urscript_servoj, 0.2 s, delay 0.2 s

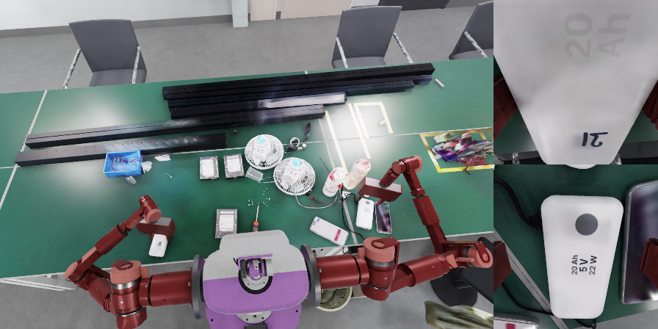R joints 137 -14 -122 -95 84 111 34, 344 -606 75, -7 3 -100, -36 -93 0, 86. L joints 56 44 -42 -118 -67 113 -45, 275 422 18, -25 6 -97, -22 -98 -1, 71. Camera -98 21 1300, 50 -3 -87, -9 -100 -1
servoj([2.3964, -0.2428, -2.1208, -1.6590, 1.4691, 1.9293, 0.6014]) # right
rq_move(17) # right
servoj([0.9703, 0.7715, -0.7259, -2.0593, -1.1694, 1.9729, -0.7939]) # left
rq_move(59) # left

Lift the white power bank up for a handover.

servoj([2.3755, -0.2387, -2.1307, -1.6560, 1.4646, 1.9065, 0.6080]) # right
rq_move(18) # right
servoj([0.9529, 0.7787, -0.7397, -2.0633, -1.1927, 1.9987, -0.8130]) # left
rq_move(172) # left
